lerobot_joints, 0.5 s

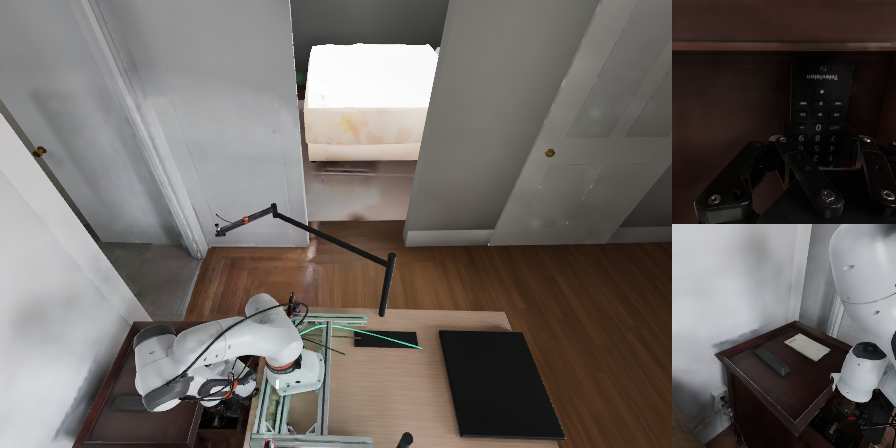R joints 39 59 -19 -152 -30 213 53, 250 102 136, -2 1 -100, -2 100 1, 49. Camera -218 537 1647, 2 -72 -69, -100 -3 0
{"j1.pos": 38.7, "j2.pos": 58.8, "j3.pos": -18.7, "j4.pos": -152.0, "j5.pos": -30.4, "j6.pos": 213.1, "j7.pos": 53.2, "grip.pos": 56}

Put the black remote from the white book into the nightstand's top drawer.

{"j1.pos": 39.7, "j2.pos": 59.1, "j3.pos": -18.8, "j4.pos": -152.3, "j5.pos": -29.2, "j6.pos": 213.6, "j7.pos": 53.1, "grip.pos": 75}
